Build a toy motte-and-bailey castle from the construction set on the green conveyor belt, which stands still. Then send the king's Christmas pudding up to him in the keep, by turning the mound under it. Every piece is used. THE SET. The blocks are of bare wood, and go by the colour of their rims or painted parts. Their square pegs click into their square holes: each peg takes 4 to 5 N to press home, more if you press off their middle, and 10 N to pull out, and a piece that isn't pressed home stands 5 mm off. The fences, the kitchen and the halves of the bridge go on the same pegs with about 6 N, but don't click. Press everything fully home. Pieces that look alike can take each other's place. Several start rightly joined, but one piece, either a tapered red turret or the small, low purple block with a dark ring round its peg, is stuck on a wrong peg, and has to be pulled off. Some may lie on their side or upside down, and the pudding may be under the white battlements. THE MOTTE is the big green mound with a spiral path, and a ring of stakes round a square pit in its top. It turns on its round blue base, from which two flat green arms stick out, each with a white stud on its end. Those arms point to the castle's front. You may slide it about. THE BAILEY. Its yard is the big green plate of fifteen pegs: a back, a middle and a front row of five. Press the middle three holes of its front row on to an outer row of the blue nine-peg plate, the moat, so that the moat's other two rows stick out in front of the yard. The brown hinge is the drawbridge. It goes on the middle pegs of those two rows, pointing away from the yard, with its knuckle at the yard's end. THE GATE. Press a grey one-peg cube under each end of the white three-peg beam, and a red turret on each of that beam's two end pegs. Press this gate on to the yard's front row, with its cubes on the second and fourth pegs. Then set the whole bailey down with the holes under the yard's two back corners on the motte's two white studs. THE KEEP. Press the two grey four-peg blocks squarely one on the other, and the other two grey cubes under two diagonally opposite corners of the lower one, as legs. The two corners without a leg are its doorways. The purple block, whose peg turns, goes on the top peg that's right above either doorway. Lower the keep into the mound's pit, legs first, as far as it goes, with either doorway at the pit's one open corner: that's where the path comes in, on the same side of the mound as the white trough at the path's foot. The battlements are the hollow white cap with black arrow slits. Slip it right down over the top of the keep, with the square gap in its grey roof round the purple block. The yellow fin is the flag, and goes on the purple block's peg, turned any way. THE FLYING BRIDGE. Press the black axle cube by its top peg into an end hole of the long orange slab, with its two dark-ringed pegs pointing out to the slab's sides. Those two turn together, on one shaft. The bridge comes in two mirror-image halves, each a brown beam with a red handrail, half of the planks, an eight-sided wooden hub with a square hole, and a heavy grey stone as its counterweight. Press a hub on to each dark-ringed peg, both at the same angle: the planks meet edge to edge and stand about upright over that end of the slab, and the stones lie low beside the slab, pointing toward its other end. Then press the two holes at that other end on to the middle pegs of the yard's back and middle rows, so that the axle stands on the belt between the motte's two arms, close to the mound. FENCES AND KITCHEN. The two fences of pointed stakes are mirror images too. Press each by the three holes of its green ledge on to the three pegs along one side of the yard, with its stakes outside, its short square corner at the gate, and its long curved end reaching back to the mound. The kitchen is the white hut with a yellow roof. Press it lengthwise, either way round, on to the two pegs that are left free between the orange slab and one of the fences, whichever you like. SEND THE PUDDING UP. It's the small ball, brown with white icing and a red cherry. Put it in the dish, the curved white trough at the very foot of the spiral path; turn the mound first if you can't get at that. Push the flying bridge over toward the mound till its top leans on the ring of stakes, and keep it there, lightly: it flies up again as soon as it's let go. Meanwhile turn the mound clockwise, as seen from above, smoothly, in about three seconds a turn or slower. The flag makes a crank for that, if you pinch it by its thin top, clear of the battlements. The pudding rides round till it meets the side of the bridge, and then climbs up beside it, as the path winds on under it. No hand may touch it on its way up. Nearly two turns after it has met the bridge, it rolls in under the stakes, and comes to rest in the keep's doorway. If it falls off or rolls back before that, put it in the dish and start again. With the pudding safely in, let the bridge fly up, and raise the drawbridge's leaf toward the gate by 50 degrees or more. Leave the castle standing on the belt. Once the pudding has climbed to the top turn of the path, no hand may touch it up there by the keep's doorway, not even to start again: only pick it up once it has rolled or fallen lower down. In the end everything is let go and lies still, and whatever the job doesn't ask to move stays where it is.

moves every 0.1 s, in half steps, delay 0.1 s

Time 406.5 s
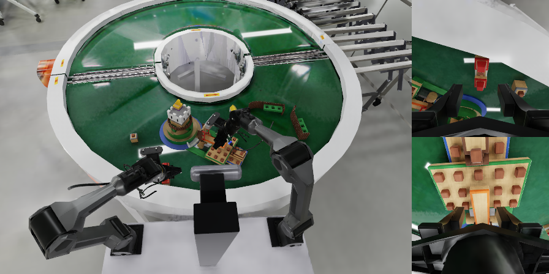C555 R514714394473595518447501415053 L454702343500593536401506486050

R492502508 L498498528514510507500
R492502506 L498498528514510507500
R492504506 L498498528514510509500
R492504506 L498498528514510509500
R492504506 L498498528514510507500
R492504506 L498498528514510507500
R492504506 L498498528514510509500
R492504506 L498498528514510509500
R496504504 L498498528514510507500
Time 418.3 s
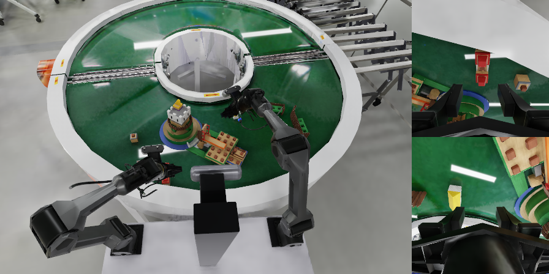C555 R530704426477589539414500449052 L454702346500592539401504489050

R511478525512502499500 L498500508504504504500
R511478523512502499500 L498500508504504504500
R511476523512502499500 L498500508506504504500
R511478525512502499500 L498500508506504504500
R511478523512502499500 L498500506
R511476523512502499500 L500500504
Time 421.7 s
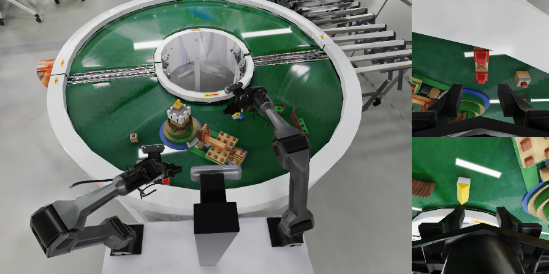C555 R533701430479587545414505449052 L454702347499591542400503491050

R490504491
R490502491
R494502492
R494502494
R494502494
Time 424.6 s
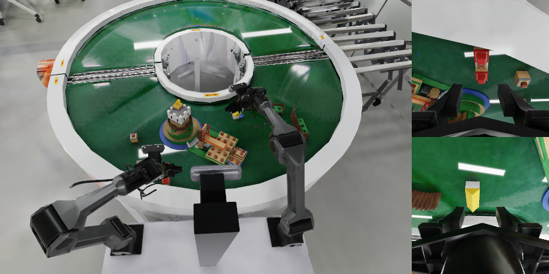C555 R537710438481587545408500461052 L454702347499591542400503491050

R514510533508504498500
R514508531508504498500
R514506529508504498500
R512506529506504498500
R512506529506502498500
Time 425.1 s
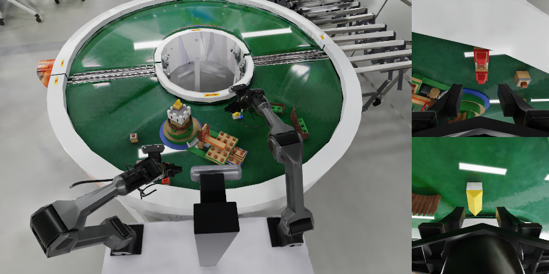C555 R537714441481587546407499463052 L454702347499591542400503491050

R513500525506502498500
R515498517506502496500
R513494515506502496500
R511492513506502498500
R511492513506500498500
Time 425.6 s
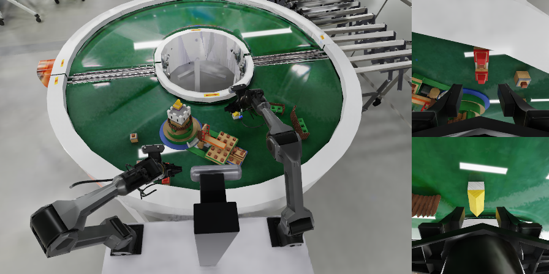C555 R538715442482587546407499464052 L454702347499591542400503491050

R511492513506500498500
R511492513506500498500
R511492513506500496500
R511492513506500496500
R509492513506500498500
R511492513506500498500
R509492513506500498500
R509492513506500498500
R519486523512498495500
R526480534517496491500
R526482532517498491500
R523484525512498493500
R507494510504500498500
R496500498498502502500
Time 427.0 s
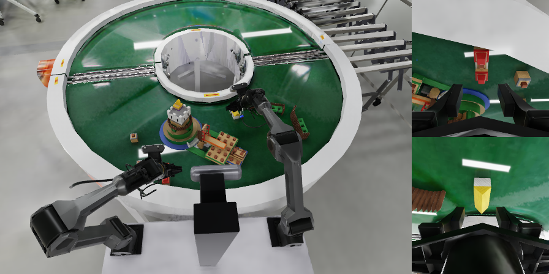C555 R539714444483586549407502463052 L454702347499591542400503491050

R496500498
hold
hold
R500498504
R502498504
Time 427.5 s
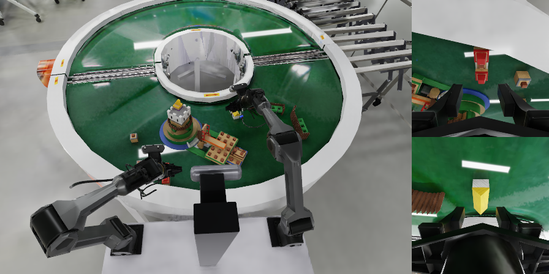C555 R539715444483586548407501464052 L454702347499591542400503491050

R502498504
R502498504
R502498504
R502498504
R502498504
R502496502
R500496502
R502498502
R500512504
R500526508498500500500
R497534514
R495534520
R495526520
R495512514
R495506514
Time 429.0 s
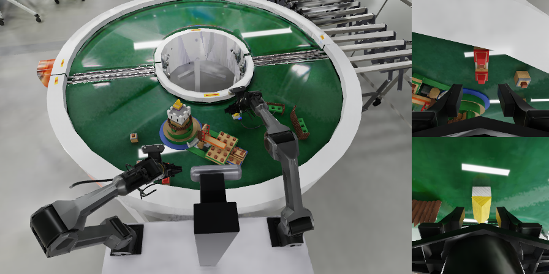C555 R539722445484588546407501464052 L454702347499591542400503491050

R495504514
R493504516
R493506516
R493506516
R493504514
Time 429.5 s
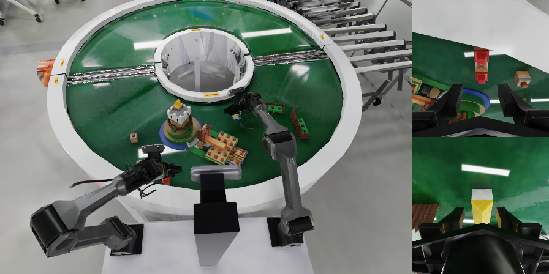C555 R538725447484588545407501464052 L454702347499591542400503491050

R495500512
R495494510
R496490508
R496488506
R496488506
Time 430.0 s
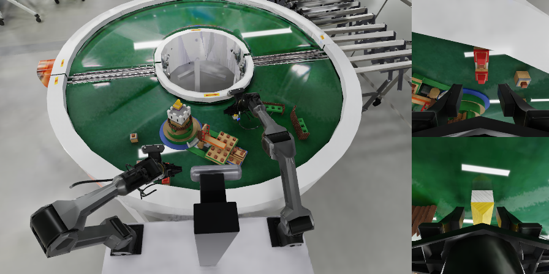C555 R538727448484588545407501464052 L454702347499591542400503491050

R496488506
R498490506
R498490506
R498488506
R498490506
R498490506
R498490506
R498490506
R498482508508500500500
R495476510510500501500
R496480508510500501500
R498482504506500500500
R500492500502500500500
R502500496498500500500
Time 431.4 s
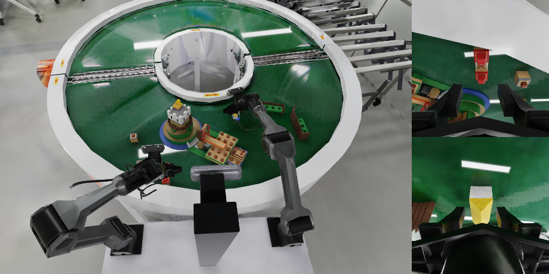C555 R537726449483586548407501464052 L454702347499591542400503491050

R502498498
R502498498
R502496498
R502498496
R504500498
R504498498
R504498498
R502500496
R502500498
R502500498
R502498498
R502498498
R502498498
R502500496
R504500496
R504500498498500500460
R504500498498500498460
R502500498498500498463
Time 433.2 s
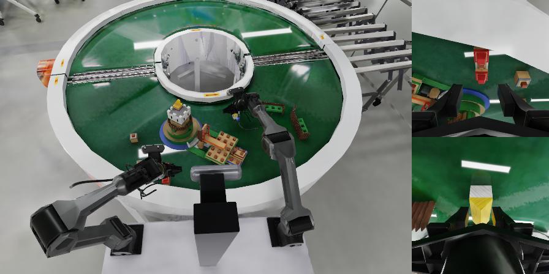C555 R537725449483586548407501464034 L454702347499591542400503491050

R502500498498500500470
R502500496498500500470
R502500496500500500470
R504500498
R504500498
R504500496
R504500498
R504500498
R504500496
R504500498
R504500498
R504500496
R504500498
R504500498
R504500498
R504500498
R502456496
R502410494
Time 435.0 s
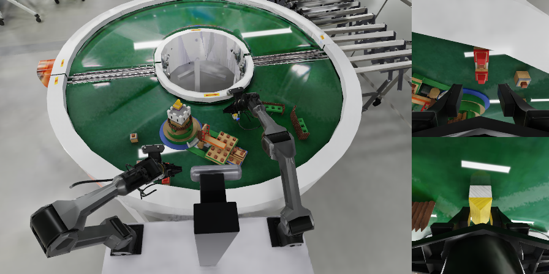C555 R537725449483586548407501464031 L454702347499591542400503491050

R484398469498484498490
R467400444498470496490
R456424427498462496490
R451450419496458498490
R458472433496466498490
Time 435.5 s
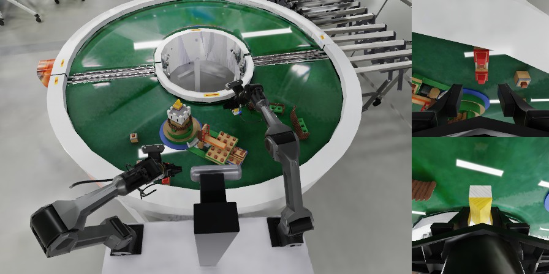C555 R533709442478587544413502451031 L454702347499591542400503491050

R460480432498466498490
R466484430498468500490
R468484434498470500490
R469486446500474502490
R475490454502478502490
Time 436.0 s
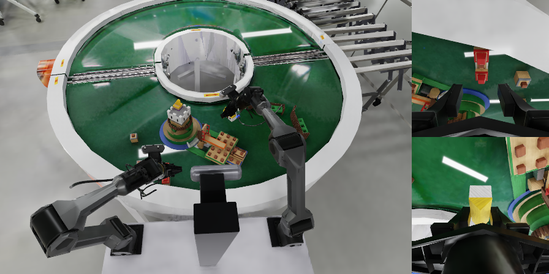C555 R526705428470588535426502433031 L454702347499591542400503491050

R480496461502482502490
R482498469500486504490
R483500475500490504490
R485500477498492504490
R485502479498492502490
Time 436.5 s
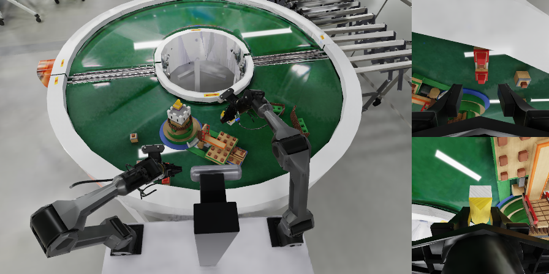C555 R523703421465588533434502425031 L454702347499591542400503491050

R485502479498492502490
R485504479498490502490
R487504483498492502490
R489504487
R490506491
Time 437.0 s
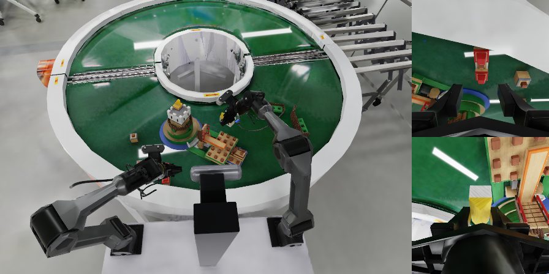C555 R522703419464588532437503422031 L454702347499591542400503491050

R492506494
R492506496
R492506496
R492506496
R492506496
R492506496
R492506496
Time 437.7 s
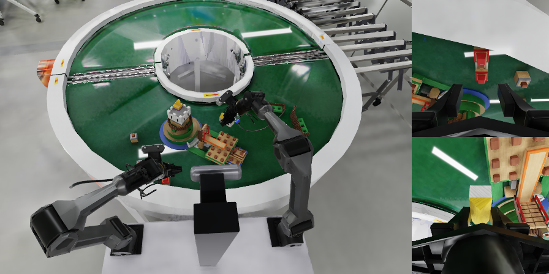C555 R521703418463588532438502422031 L454702347499591542400503491050

R496506496
R498506498
R498506498
R498506498
R500506498
R500506498
R498506498
R500506498
R500506500
R500506500
R500504500
R500504500
R492508469500490502490
R485512443500480502490
R482512431500476502490
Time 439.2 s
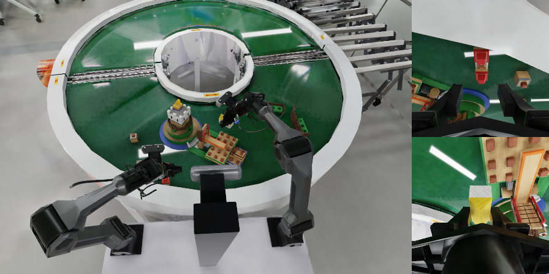C555 R521704415462587530440501420031 L454702347499591542400503491050

R483506447502480502490
R488516465502486502490
R493528478500492502490
R495534482498494500490
R495532484
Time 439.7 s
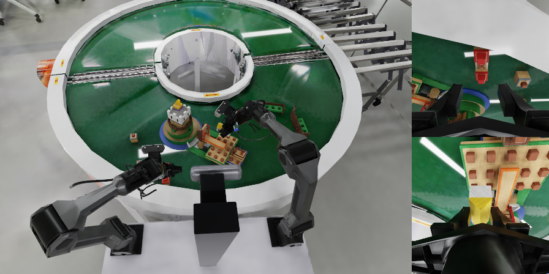C555 R518706406457586527450502413031 L454702347499591542400503491050

R495528488498496502490
R497524488
R497522490498496502490
R497522488
R497522488498496500490
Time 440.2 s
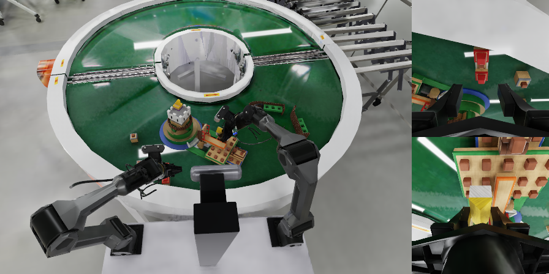C555 R517710404456586526452502412031 L454702347499591542400503491050

R497520490
R498514492
R498510494
R498510494
R498508494
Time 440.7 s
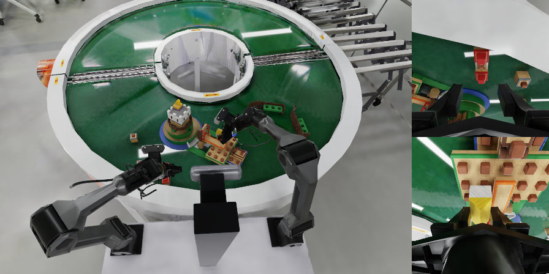C555 R517712403456586526453503412031 L454702347499591542400503491050

R498508494
R498508494
R498508494
R498508494
R498508494
R500508494
R500508494
R500508494
R500508494
R500508494498498502490
R500506494500498506490
R500510494
R502510498
R504506504
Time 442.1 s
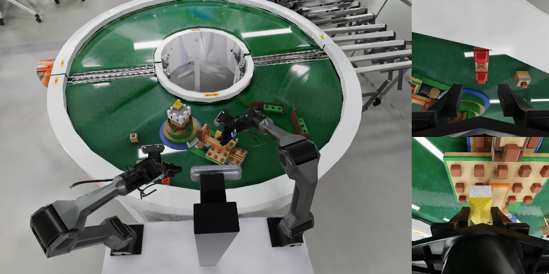C555 R516713402453585524455501411031 L454702347499591542400503491050

R504504502
R504502502
R504502502
R504502500
R504502500
R504502500
R504502500
R504502500
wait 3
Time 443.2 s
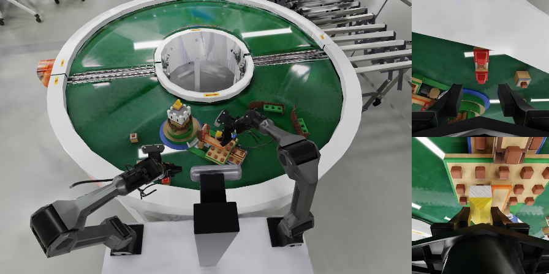C555 R516714402453585525454501411031 L454702347499591542400503491050

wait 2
R502500500502500502490
R502502500
R500504500
R500504502
R500504500
R500506500
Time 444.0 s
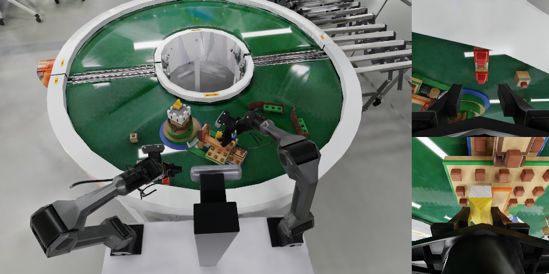C555 R517715402452584526454501411031 L454702347499591542400503491050

R500508498
R500506496
R500504494
R498504492
R496506492
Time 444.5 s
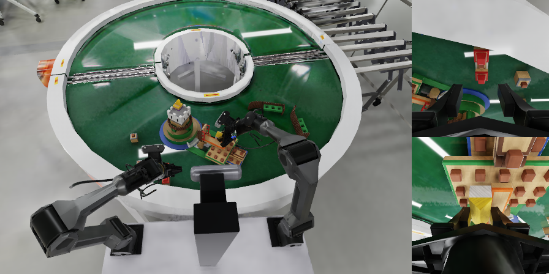C555 R517715402452583527453502412031 L454702347499591542400503491050

R496506496
R496506500
R498504502
R502504506
R504504504
R506504502
R506504498
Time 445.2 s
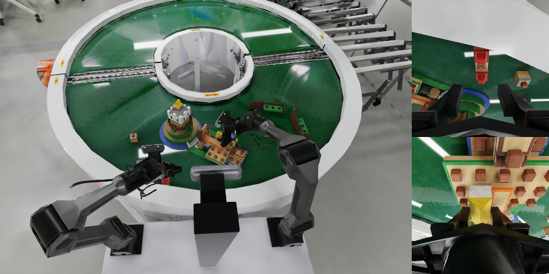C555 R517715402452583527453501412031 L454702347499591542400503491050

R506504494
R504504494
R502504494
R505524488492496496490
R509542480488494491490
R514554473485492489490
R518568465481490487490
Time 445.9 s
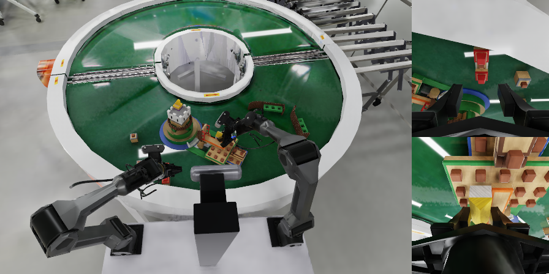C555 R517716402452584527454502411031 L454702347499591542400503491050

R522578457477488483490
R527590449473488480490
R527586449473488482490
R527582451475488483490
R527578451475488483490
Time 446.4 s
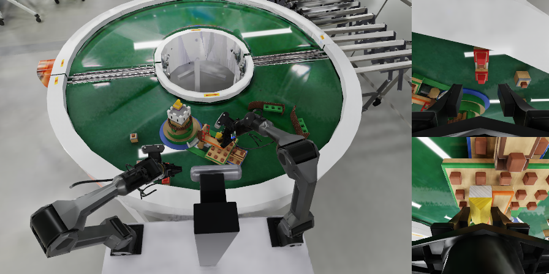C555 R517717402452584526454501411031 L454702347499591542400503491050

R527576451475488485490
R520562461481490487490
R516546471484494491490
R511532479488496493490
R507520486492498496490
R504506494496500500490
R500492502500500502490
R502494502
R502496498
R502496498
R502496498
R502496498
hold
R502496500
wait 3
R500498500500500500524
R500500500500500500523
R500498500500500500519
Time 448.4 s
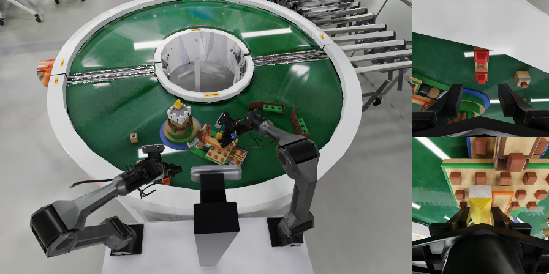C555 R517717402452584525454500411042 L454702347499591542400503491050

R498496500
R500480496
R504466494
R508454492
R510448493
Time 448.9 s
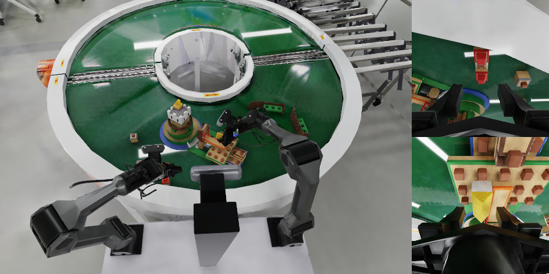C555 R518711402451584525455500411052 L454702347499591542400503491050

R506468494
R500488496
R498504498
R496508500
R496508500
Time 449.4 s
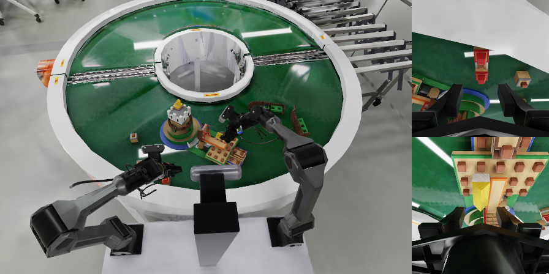C555 R520706401451584525455500411052 L454702347499591542400503491050

R496508500
R496508500
R496508500
R496508500
R496508500
R496506500
R496506500
R498504502
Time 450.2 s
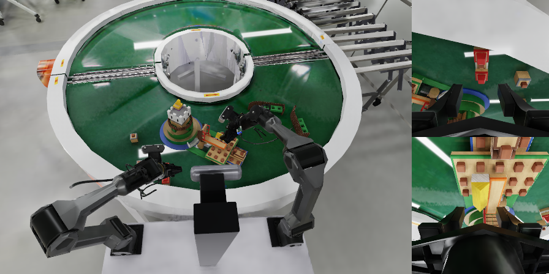C555 R519706400451584524454500411052 L454702347499591542400503491050

R498506502
R498506502
R498504502
R500504502
R500504502
R500504502
R500504502
R500506502
R492480502496502494500
R486456501491502487500
R484456505485508479500
R486474503482512471500
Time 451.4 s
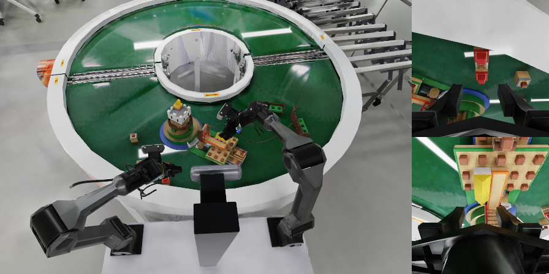C555 R518700402456587523453500412053 L454702347499591542400503491050

R494506502485512475500
R502524500489508483500
R506528500495504490500
R506524502496502492500
R502520502498502494500
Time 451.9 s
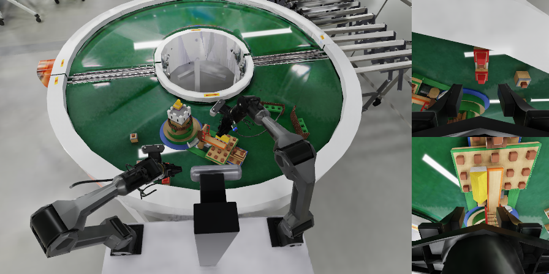C555 R517703402468593519448500415053 L454702347499591542400503491050

R502522504500502494500
R502522504500502494500
R502518504
R502514504
R504508504
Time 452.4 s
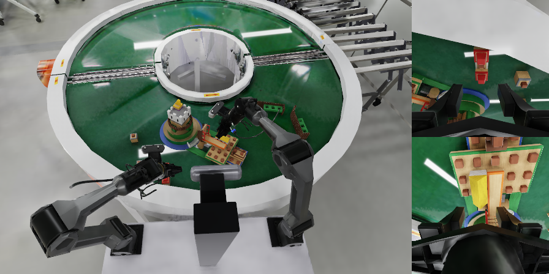C555 R516705402470594519447500415053 L454702347499591542400503491050

R504506504
R504506504
R504506504
R504506504
R502504502
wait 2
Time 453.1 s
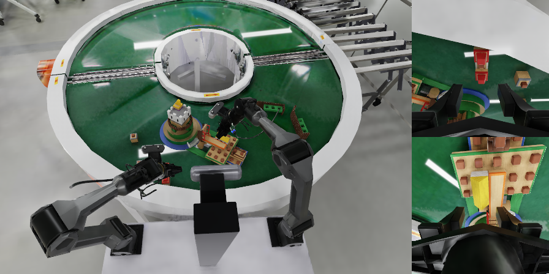C555 R517706402471594519447501415053 L454702347499591542400503491050

hold
R500502500500500500460
R500500500500500500460
R500500500500500500462
R500500500500500500482
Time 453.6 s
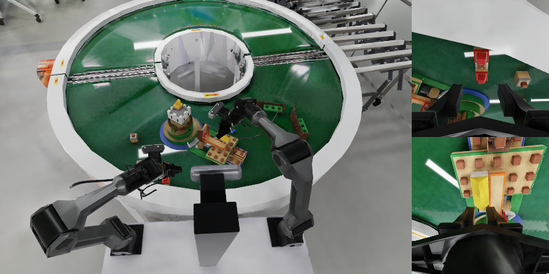C555 R517706402471594519447501415001 L454702347499591542400503491050

hold
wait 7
R500506500
R500512500
R500516500
R500518500
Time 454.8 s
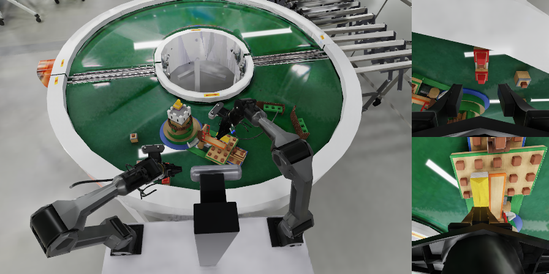C555 R517707402471594519447501415000 L454702347499591542400503491050

R500516500
R498516500
R505532490492498496500
R511548481486496491500
R518560471481496487500
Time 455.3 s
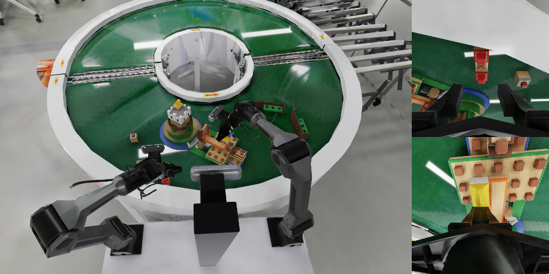C555 R517711402472594519447501415000 L454702347499591542400503491050

R526574463475494483500
R533588452469494480500
R541602442463494476500
R548618433458492472500
R557632421452492467500
R554628423454492469500
R554624423454492469500
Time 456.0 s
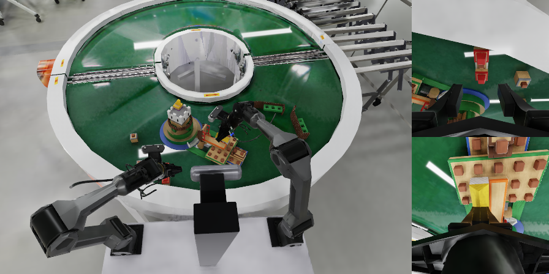C555 R517711402473594519447501415000 L454702347499591542400503491050

R554622423454494471500
R554620423454494471500
R546602437461494476500
R537586448469496480500
R528574458473498484500
R522560469479498489500
R515544479484500493500
R509528488490500497500
R502510496496500502500
R496492504502502504500
R498494504
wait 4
R506458508502504504530
R513418515502508504530
R534418532502518502520
R554436543504528502500
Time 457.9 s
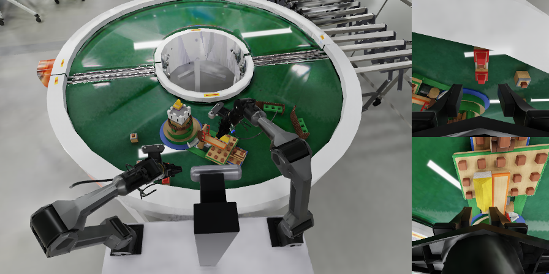C555 R517706404472594520445501417028 L454702347499591542400503491050

R561460546504530500500
R569474548504530498500
R571480550504530498500
R567486546502528498500
R571490546504530498500
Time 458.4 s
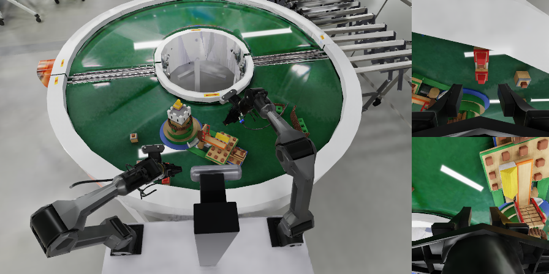C555 R529699414475592529428502430029 L454702347499591542400503491050

R575490548504532498500
R573490546506530498500
R575488550508530500500
R579488551508530500500
R577486550510530501500
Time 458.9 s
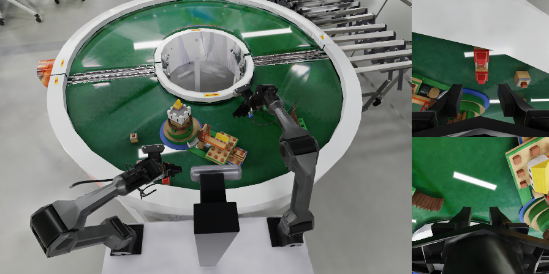C555 R543699423481592534415502448029 L454702347499591542400503491050

R581484549510530499500
R583484547512532499500
R581484547512530499500
R586484545512530499500
R588482543514530499500
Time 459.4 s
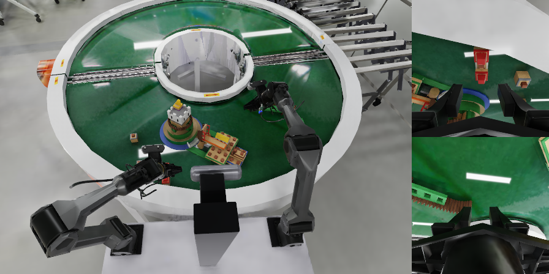C555 R559700431488591540405502468029 L454702347499591542400503491050

R584482541514528499500
R562480532512520499500
R553478527512516497500
R549478523510514497500
R547478523512514497500
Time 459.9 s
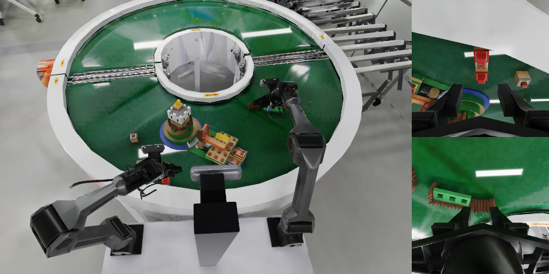C555 R573701436494589545401501485029 L454702347499591542400503491050

R545478523510514497500
R539476520510510497500
R533476518510508495500
R531476514510508495500
R529476516510508495500
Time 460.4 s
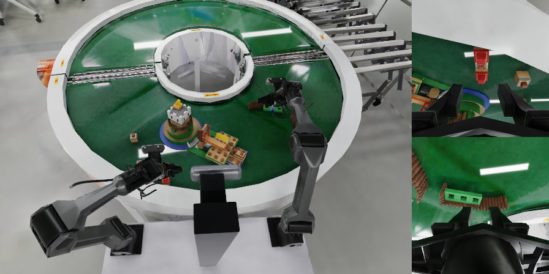C555 R578701438497589546400501492029 L454702347499591542400503491050

R529476516510506495500
R529476516510506495500
R523474513510504495500
R517472513510502495500
R513472511508500494500
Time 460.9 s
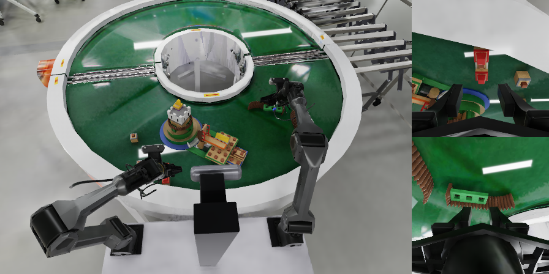C555 R581702438498588547400501496029 L454702347499591542400503491050

R511472511508500494500
R512474509508500494500
R512476507508500494500
R512476507508500494500
R512476507506500494500
R512476507506500494500
R512476507506500494500
R512476507506500494500
R512476505506500494500
R512476505506500494500
R512476505506500494500
R520462509512502493500
R527448514517504491500
R525452513517504491500
